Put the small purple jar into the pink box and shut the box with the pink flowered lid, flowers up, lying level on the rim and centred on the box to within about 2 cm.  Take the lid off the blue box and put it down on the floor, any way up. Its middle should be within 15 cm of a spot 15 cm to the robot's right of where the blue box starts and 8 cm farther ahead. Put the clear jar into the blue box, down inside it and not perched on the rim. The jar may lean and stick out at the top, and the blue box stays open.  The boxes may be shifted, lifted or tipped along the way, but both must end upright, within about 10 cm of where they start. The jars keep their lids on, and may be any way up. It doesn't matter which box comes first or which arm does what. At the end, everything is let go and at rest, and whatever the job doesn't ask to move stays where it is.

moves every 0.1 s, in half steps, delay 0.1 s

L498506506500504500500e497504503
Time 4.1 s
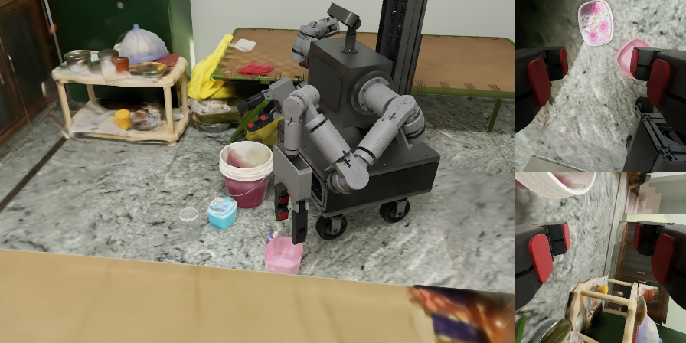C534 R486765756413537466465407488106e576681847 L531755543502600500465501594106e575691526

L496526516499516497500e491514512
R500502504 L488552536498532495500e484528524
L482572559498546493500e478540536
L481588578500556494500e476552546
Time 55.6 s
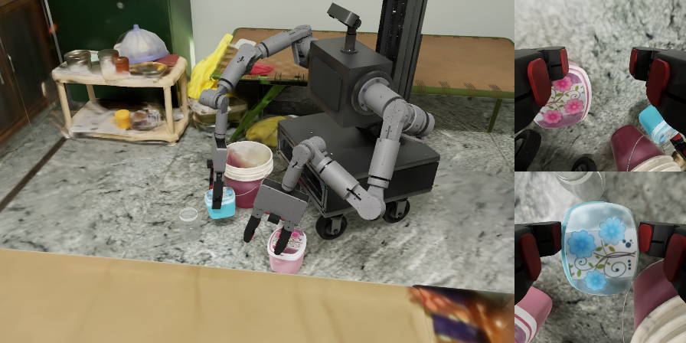C534 R455810654488599488487511599102e490670726 L509802573472596509409471528106e593724532

R498472495497552492500e509490486
R498472493496552494500e509490488
R500474496498550495500e509490488
R501476496498546495500e509492488
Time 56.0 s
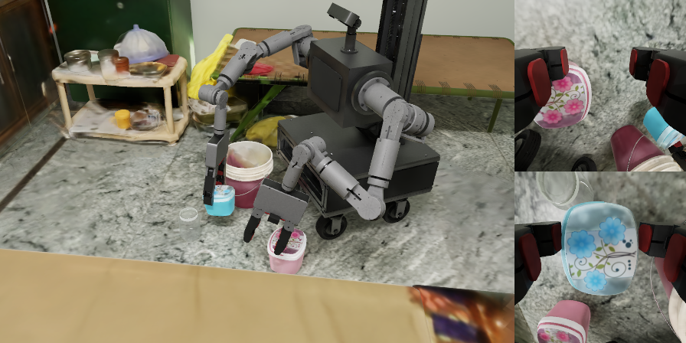C534 R454804653489599489527513595102e491668724 L509802573472596509409471528106e593724532

R501478496497540497500e507490492
R501480496497536497500e507490492
R501482496497530497500e507494492
R501486496499524497500e507498494
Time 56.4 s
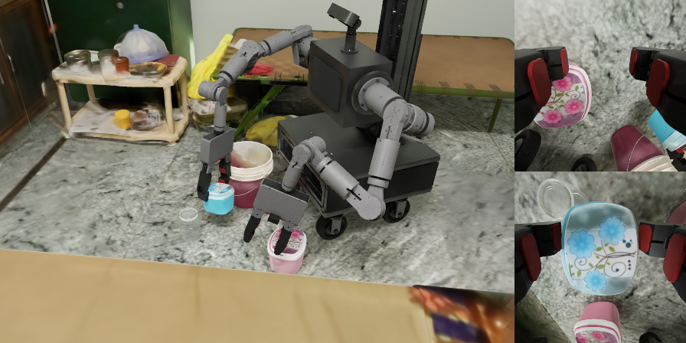C534 R454799652489599490554514583102e493666722 L509802573472596509409471528106e593724532

R501490498499518497500e505500493
R503496499499510497500e503500497
Re503502497
hold
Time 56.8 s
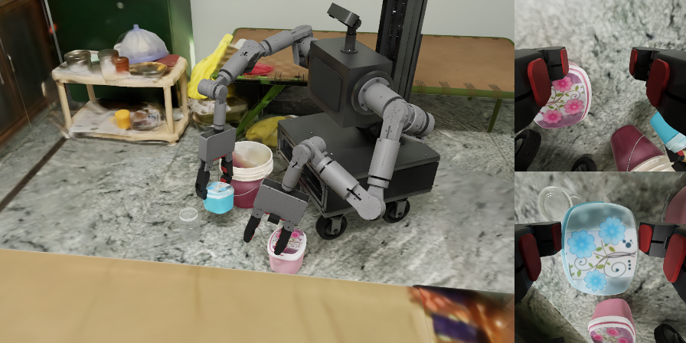C534 R455798652489599491563514576102e493665722 L509802573472596509409471528106e593724532

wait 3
L499500502e504502500
L496500505499504502500e502504501
L491500512499512504500e503504503
L488502519498518506500e500506506
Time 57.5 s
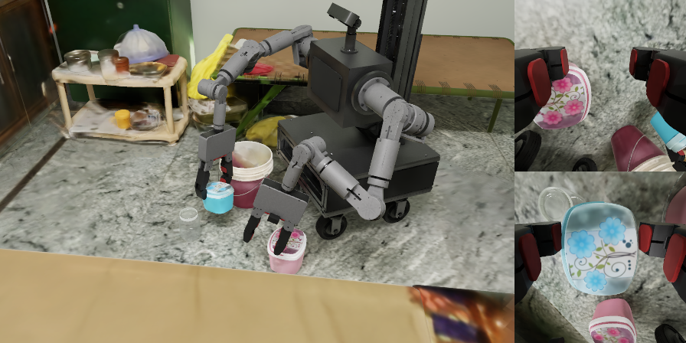C534 R455797652489599491563514576102e493665721 L509802573472596509410470531106e593725532

L484502524498524506500e499508508
L480502529495528507500e494508511
L478502535495532509500e493508512
L475500538494536511500e495510513
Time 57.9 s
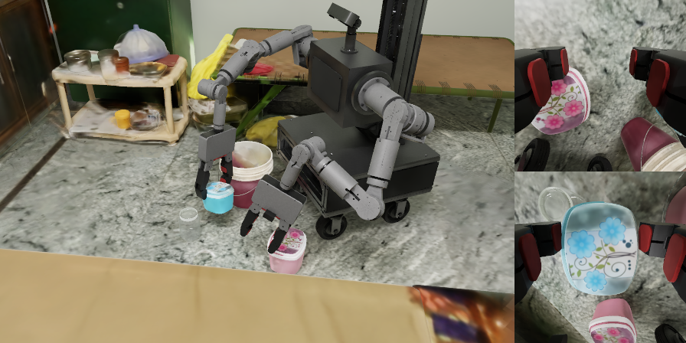C534 R455797652489599491563514576102e493665721 L504801579468594512419467548106e592726534

L473500543494540511500e494510517
L472500545493542512500e494512517
L471498549492544514500e495512518
L470498551490546515500e493512519
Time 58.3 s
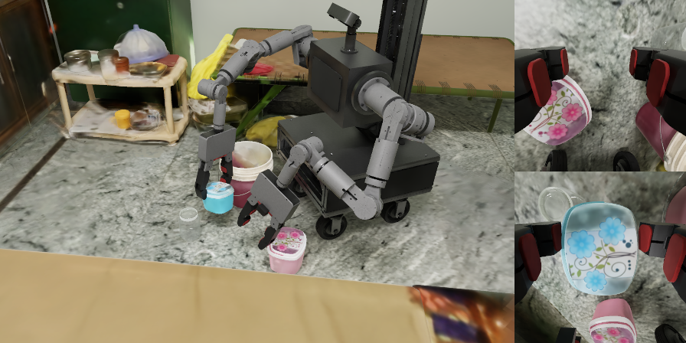C534 R455797652489599491563514576102e493665721 L499801588465592517440464571106e591728537

L467496554489548517500e492512521
L469494554488550519500e494512521
L468492556488550521500e493512523
L468492556486548520500e491512522
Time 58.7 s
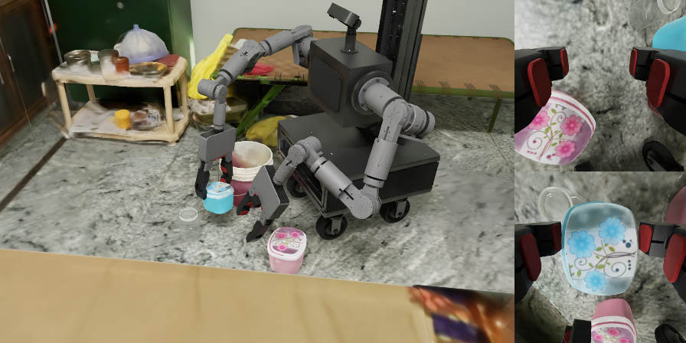C534 R455797652489599491563514576102e493665721 L492800599460589523475465590106e590731542

L468490556486548520500e489510524
L470488555486548520500e493510523
L473488554485546522500e494510521
L473486554487542523500e497510520
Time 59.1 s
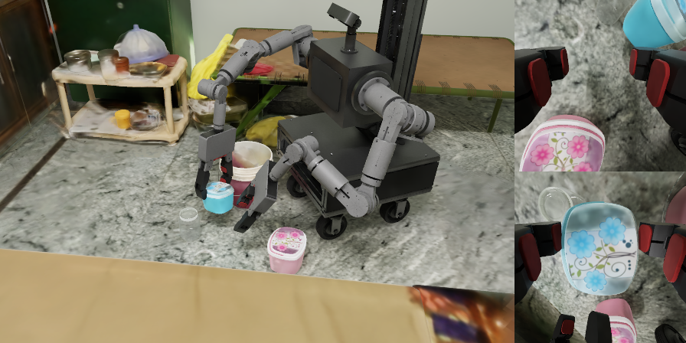C534 R455797652489599491563514576102e493665721 L485798611456585529514475596106e588733547

L474486550488540521500e497510520
L477486549486538520500e494508521
L478486545486536520500e495508519
L480486542488534521500e496506516
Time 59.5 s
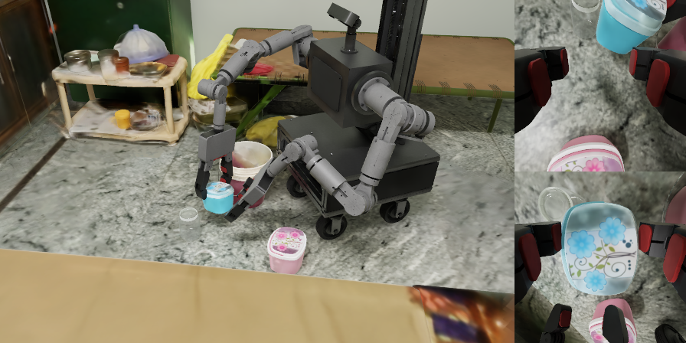C534 R455797652489599491563514576102e493665721 L480795621452581534545490589106e587735551

L484488537488530519500e499506515
L485490533490524515500e494504515
L487490527491520512500e495502513
L491492522492516510500e496502511
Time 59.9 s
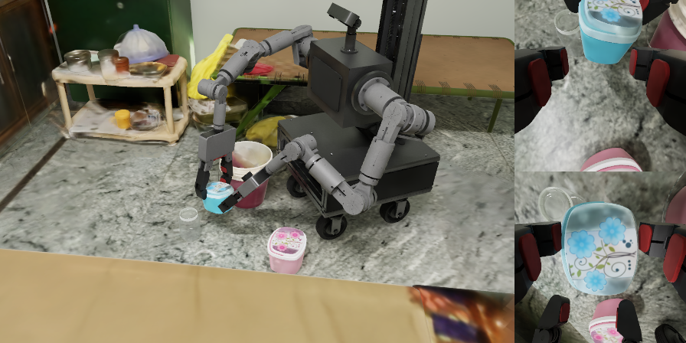C534 R455797652489599491563514576102e493665721 L477793629449577538563504578106e586736554

L494494515495512509500e500502506
L497496507498506506500e501502503
L499498504e499500502
hold
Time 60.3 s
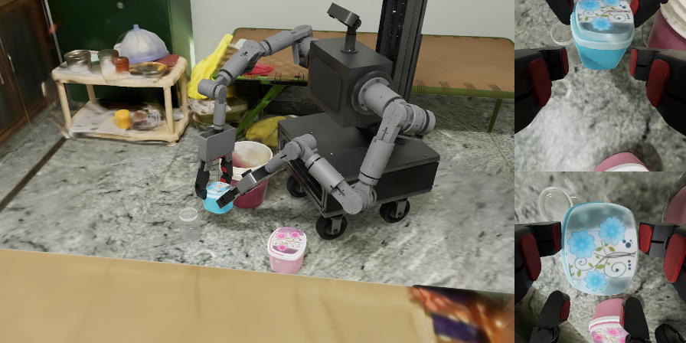C534 R455797652489599491563514576102e493665721 L476792632448576539568509573106e586737555

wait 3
L493510506498502499500
L488518510
L489520511
L487520512498502499500e499512530
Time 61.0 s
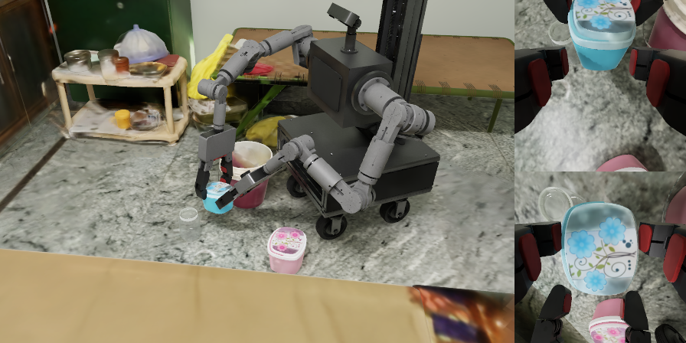C534 R455797652489599491563514576102e493665721 L474794633449577539568510572106e585737557

L487520512e498512533
L489518513500504500500
L488520510
L486520510
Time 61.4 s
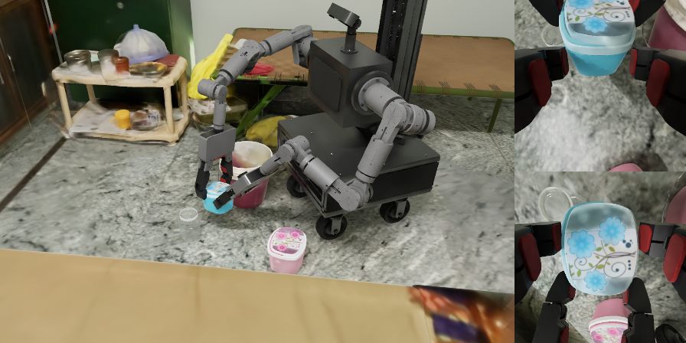C534 R455797652489599491563514576102e493665721 L472799636450577539571510570106e584738561

L490518509e500508528
L488516510e499510532
L486520510
L493514508
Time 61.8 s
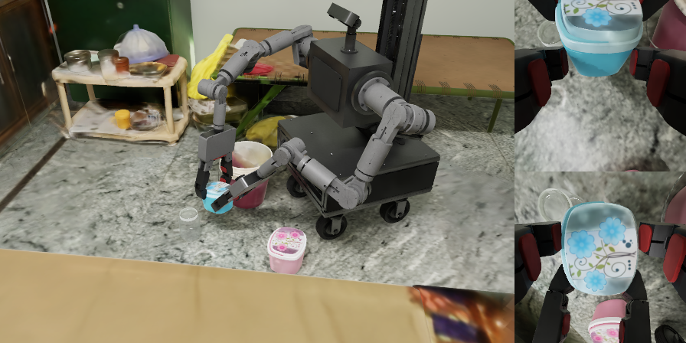C534 R454798652489599491563514576102e494665721 L469803638450577539571510570106e584739565

L493510508
L488516508
L488516508
L490514509
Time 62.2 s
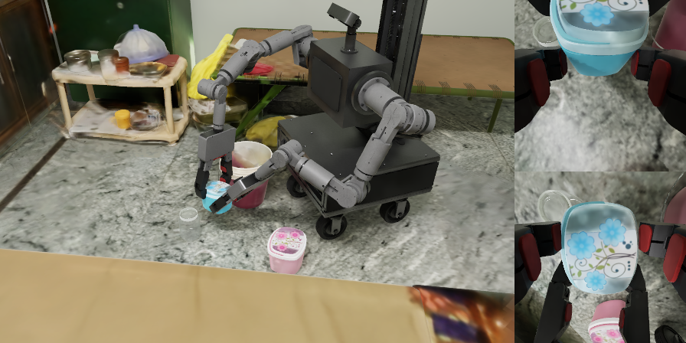C534 R454798653489599492563513576102e494665721 L467806639450577539571510570106e583739567

R500500500500500500490 L493508506500500500460
L497500503500500500460
R500500500500500500504 L500498500500500500460
L499498502500500500462
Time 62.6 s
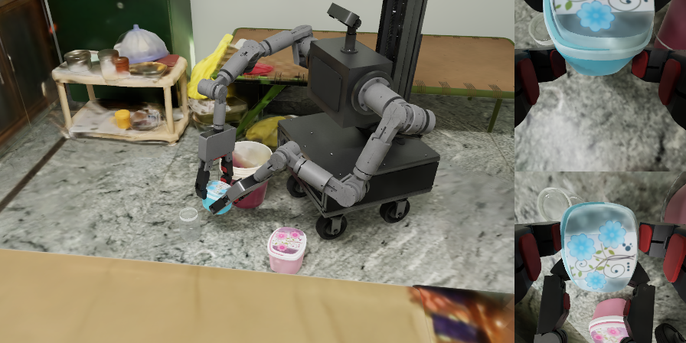C534 R455797652490599491564513576102e494665721 L467809640450578539571510570083e583739568

L499498502500500500462
L499498502500500500462
R499492502
R499484504
R499486504
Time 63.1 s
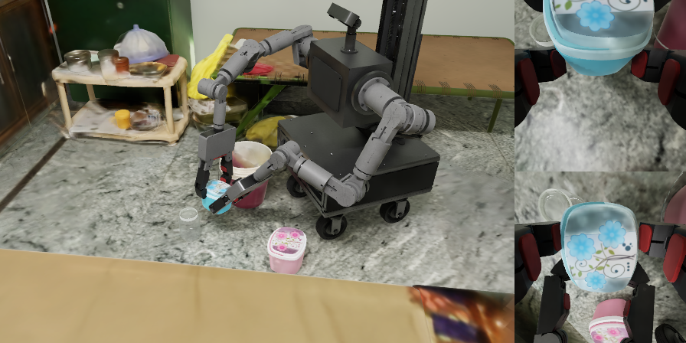C534 R454796653489599491564514576102e493664722 L466808640450577539571510570082e582739568

R499486502
R501486503
R499488502
R499490502
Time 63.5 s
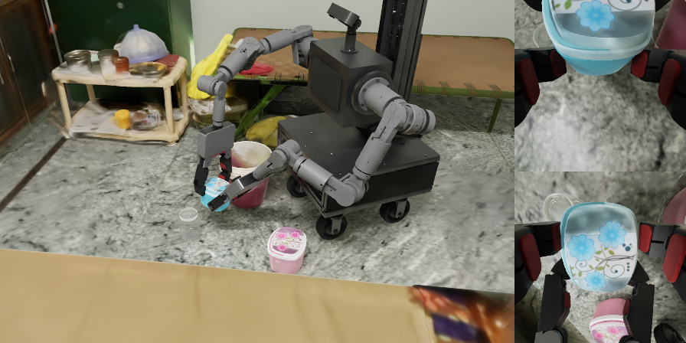C534 R453794653489599491563514576102e493662723 L465806641449576540571511570082e582739569

R501490503500500500490
R502490501
R499492502
R499494502
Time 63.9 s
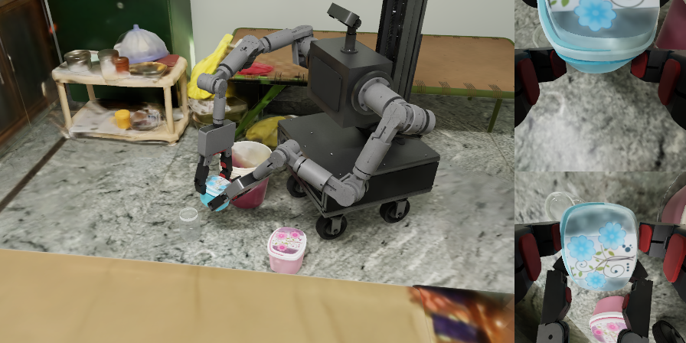C534 R454792653489599491563514576102e493661723 L465806641449576540571511570081e582739569

R499494502
R499492502
R499494502
R499496502
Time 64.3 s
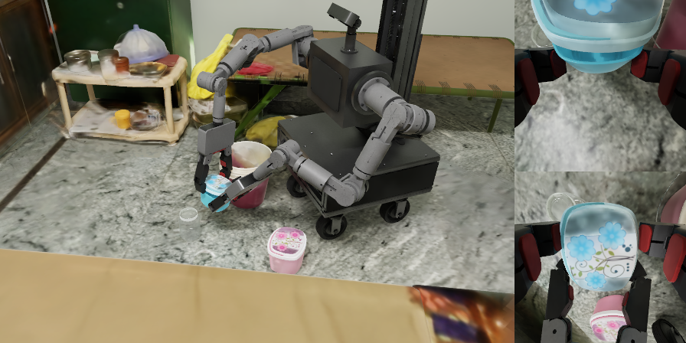C534 R454790653489599491563514576102e493660724 L466807641450577539571510570081e582739569

R502496501
R501496503
R501496503
R500496500
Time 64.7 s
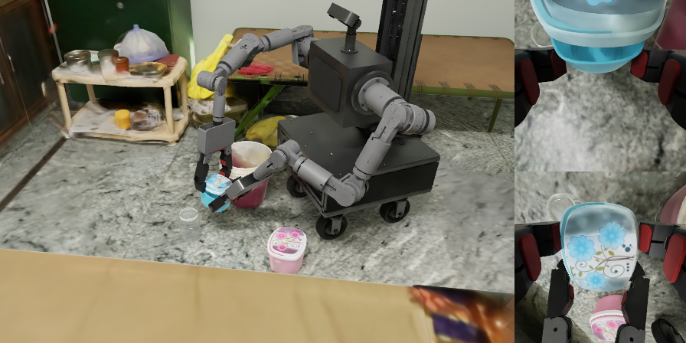C534 R454789654489599491563514576102e492659724 L466807641450577539571510570081e582739569

R500496500
R499494502
R499494502
R499496502
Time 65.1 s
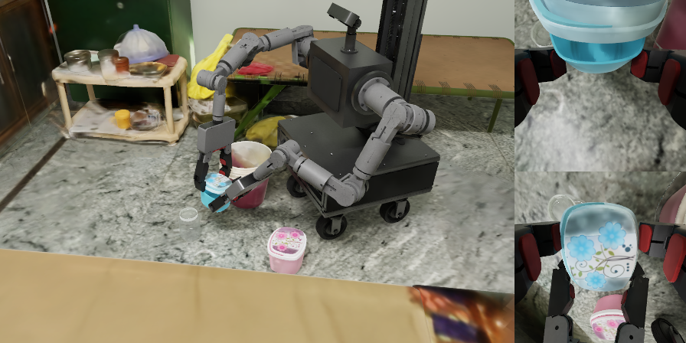C534 R454788654489599491563514576102e492658724 L466807641450577539571510570081e582739569

R502496501
hold
hold
hold
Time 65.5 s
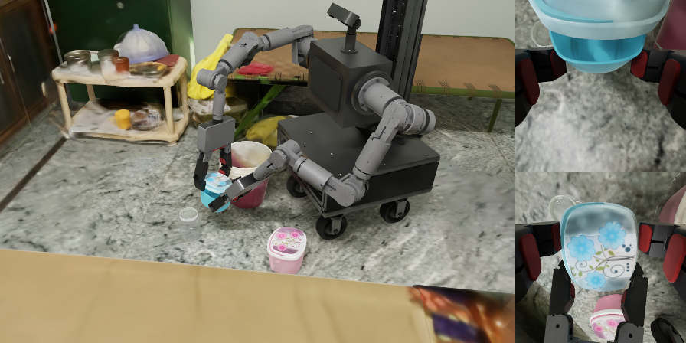C534 R454788654489599491563514576102e492658725 L466807641450577539571510570081e582739569

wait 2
L499506502e503502499
L498522510504500501490e507504498
L497540520508500501490e515510499
L495556524512500502490e519512501
L496566522516498504490e524514498
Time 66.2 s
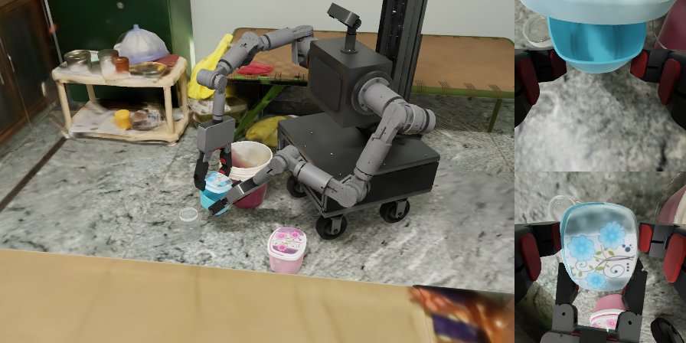C534 R454788654489599491563514576102e492658725 L465813643449575542570508570081e584740568

L495570518516494504490e526514499
L498576506514492503490e525514501
L501574496513492505490e526514499
L504566489511490506490e526512499
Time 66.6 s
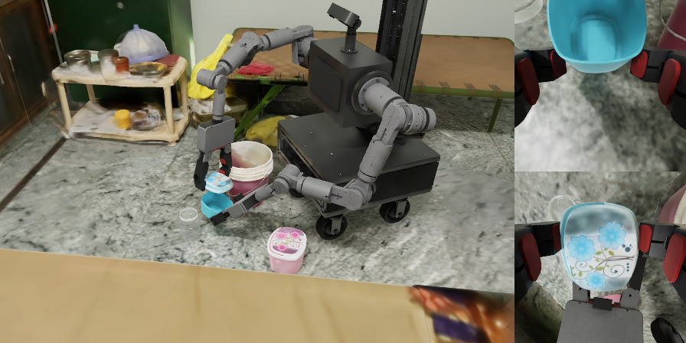C534 R454788654489599491563514576102e492658725 L465829646445569548568502574081e589743568

L506560479507490505490e522510500
L505546481506492502490e515508501
L503526486504496501490e508504501
L501508496e504502500
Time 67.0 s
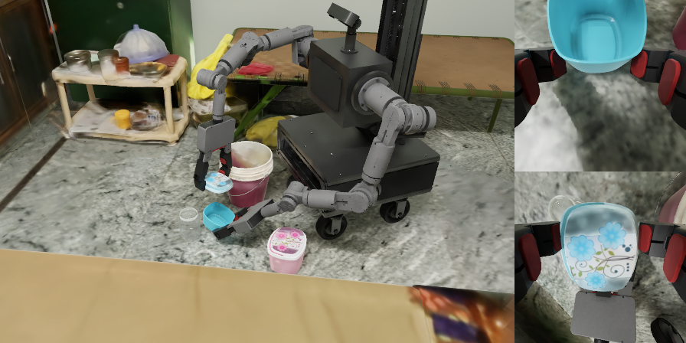C534 R454788654489599491563514576102e492658725 L466841642441565548563500578081e594745568

hold
hold
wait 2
R480512507500496504490e493506506
R433540524498482510490e478524524
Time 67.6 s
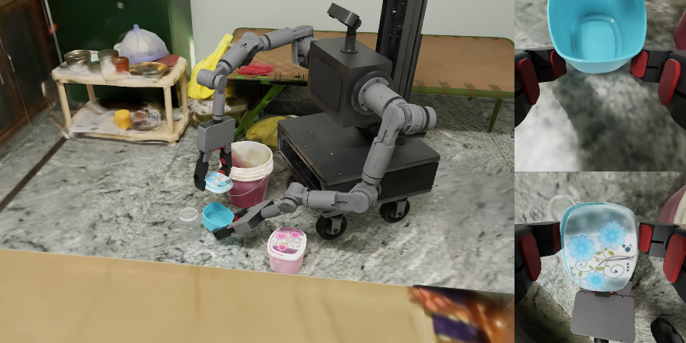C534 R453788654489599491563514577102e491659726 L466841642440565548563500578081e594745568

R387568543497466518490e461542547
R371582562500460522490e455554558
R387574562503462520490e462552554
R425548546502476516490e477534538
